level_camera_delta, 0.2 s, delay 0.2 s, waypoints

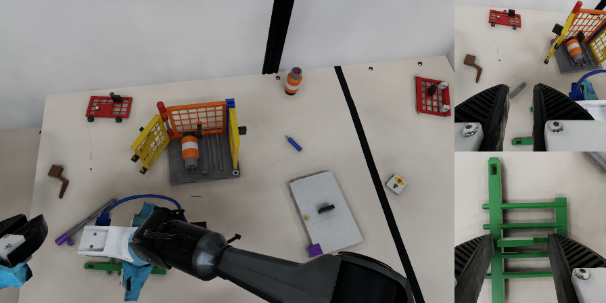R -189 660 77, -41 91 1, 7 3 100, 54. L -302 483 99, 24 62 75, 96 -25 -11, 20. Camera 686, 0 91 42, 100 0 0

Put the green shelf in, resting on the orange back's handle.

R496498498500499502498 L500501500499499500500
